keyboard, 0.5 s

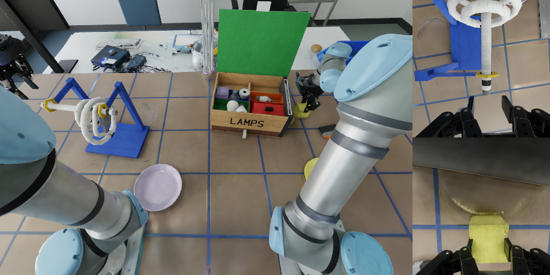R 483 698 641, 0 100 0, -1 0 100, 48. L -594 397 455, 0 100 0, -15 0 -99, 46. Camera 750, -2 83 55, 100 2 0

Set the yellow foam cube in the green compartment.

R> a11 r67 s1 e2 x40 L> x1
